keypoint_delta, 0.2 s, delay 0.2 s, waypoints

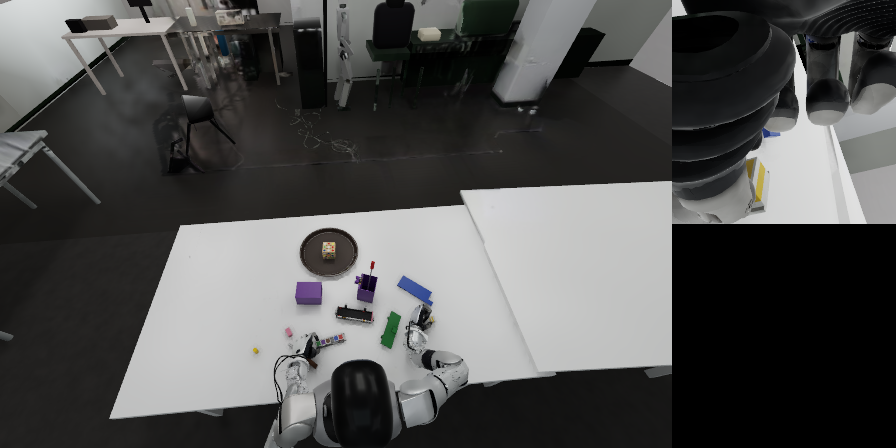R 341 1048 392, 86 50 11, 12 1 -99, 25, tips -7 -81 131, -8 -119 131, 4 -79 86, 19 -84 84, 33 -87 74. L -84 1045 298, 55 81 20, -29 -3 96, 19, tips -10 82 132, -13 113 133, -1 79 85, 14 83 83, 28 83 77. Camera 1062, -1 77 64, 100 2 0

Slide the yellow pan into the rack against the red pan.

R506504500504501473498500523t501497499i501504499m500500500r500500500 L500500501505501480495499516t500499501i500498500
